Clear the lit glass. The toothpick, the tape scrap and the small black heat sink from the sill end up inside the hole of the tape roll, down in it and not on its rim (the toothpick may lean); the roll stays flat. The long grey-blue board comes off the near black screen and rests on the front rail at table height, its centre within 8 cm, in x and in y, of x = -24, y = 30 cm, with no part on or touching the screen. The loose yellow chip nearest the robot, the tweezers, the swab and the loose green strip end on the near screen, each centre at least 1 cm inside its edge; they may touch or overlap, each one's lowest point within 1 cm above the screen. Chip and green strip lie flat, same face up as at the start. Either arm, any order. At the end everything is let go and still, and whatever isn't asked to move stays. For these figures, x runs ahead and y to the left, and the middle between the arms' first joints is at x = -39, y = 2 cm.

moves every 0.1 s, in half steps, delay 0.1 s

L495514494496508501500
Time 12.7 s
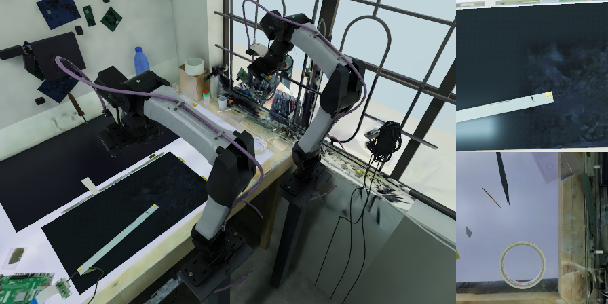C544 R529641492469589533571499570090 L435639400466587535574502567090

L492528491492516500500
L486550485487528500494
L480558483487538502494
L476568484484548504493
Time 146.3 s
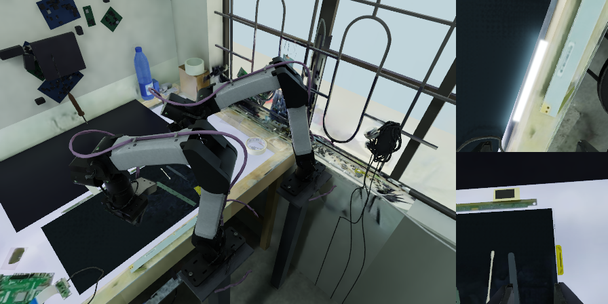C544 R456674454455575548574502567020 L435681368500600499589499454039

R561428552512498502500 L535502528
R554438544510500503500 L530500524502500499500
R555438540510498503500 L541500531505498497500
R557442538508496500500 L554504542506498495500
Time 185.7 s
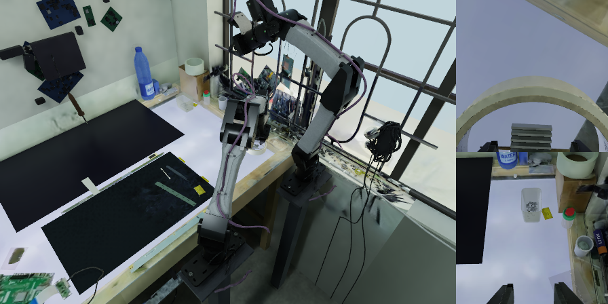C544 R505617501444558559572499569020 L532711485508596526595500470034

L494420473509500497500
L490428464507500498500
L486432452
L485432445
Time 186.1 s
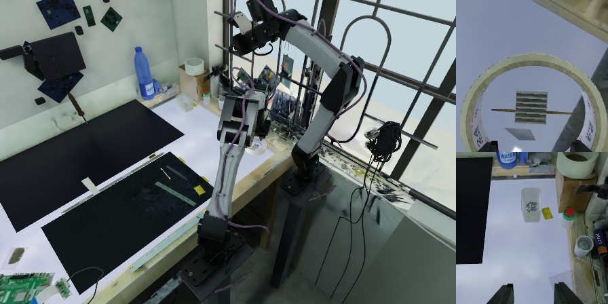C544 R505617501444558559572499569020 L531703481509596528595500470034

L485434445
L486436452507500498500
L490448464507500498500
L492460470
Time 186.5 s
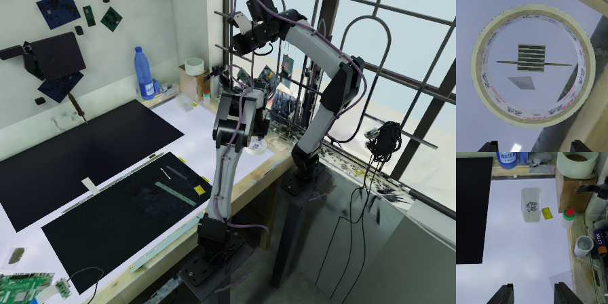C544 R505617501444558559572499569020 L529697475509596528595500470034

L495470482
L498476487
L499476491
L499476491
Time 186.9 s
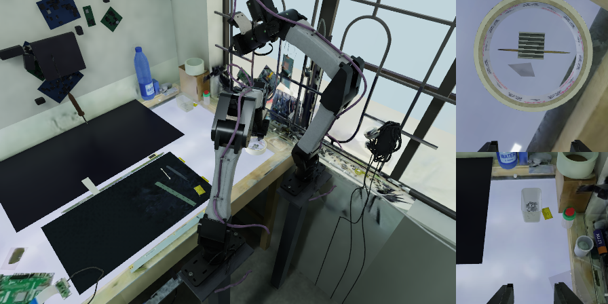C544 R505617501444558559572499569020 L528695472509595529595500470034

L499476491
L499476491
L500476494
L501482496
L501494498
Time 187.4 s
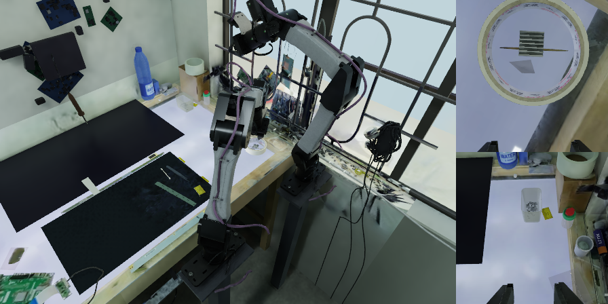C544 R505617501444558559572499569020 L528693471509595530595500470034

L499504498
L499506498
L501506498
L501504498
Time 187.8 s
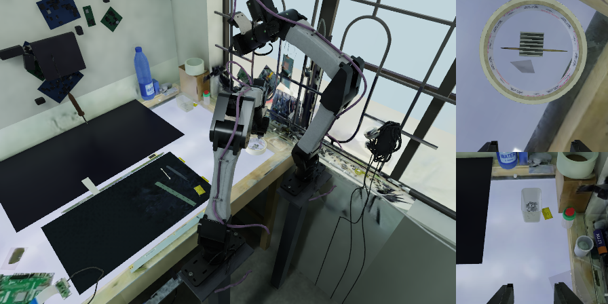C544 R505617501444558559572499569020 L528692471510595531595500470034

hold
hold
hold
hold
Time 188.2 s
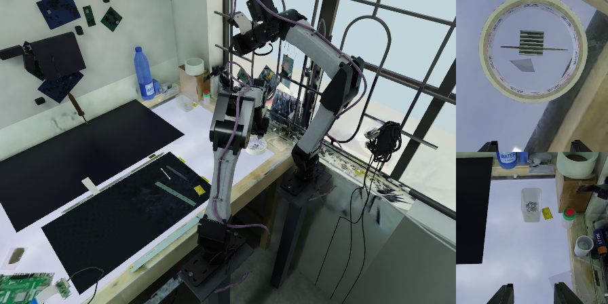C544 R505617501444558559572499569020 L528692471510595531595500470034

hold
hold
hold
hold
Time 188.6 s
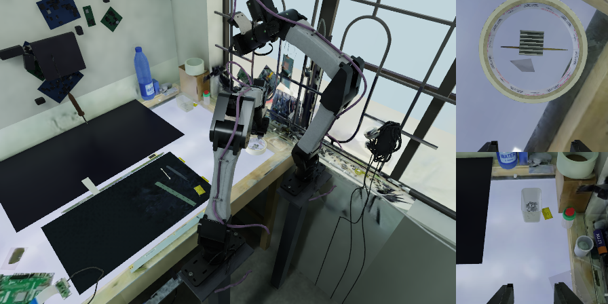C544 R505617501444558559572499569020 L528692471510595531595500470034

hold
hold
hold
hold
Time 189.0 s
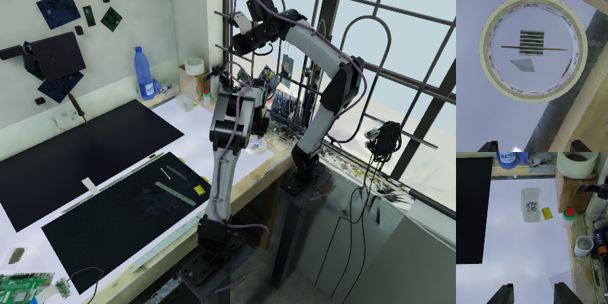C544 R505617501444558559572499569020 L528692471510595531595500470034

done
